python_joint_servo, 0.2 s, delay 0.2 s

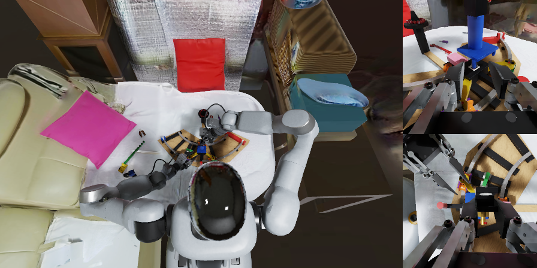R joints 42 65 -103 89 76 -17 -28, 480 25 240, 2 49 -87, 100 -6 -2, 22. L joints 28 -33 60 -97 -46 -27 -7, 438 72 159, 64 -73 -26, -75 -66 2, 36. Camera -80 34 1396, 47 -1 -88, -2 -100 -1
right.servo_j([0.729, 1.135, -1.801, 1.553, 1.327, -0.300, -0.485])
right.gripper.move(0.022)
left.servo_j([0.497, -0.571, 1.043, -1.694, -0.806, -0.465, -0.125])
left.gripper.move(0.036)

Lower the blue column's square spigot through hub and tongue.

right.servo_j([0.724, 1.138, -1.803, 1.547, 1.324, -0.296, -0.483])
right.gripper.move(0.000)
left.gripper.move(0.037)
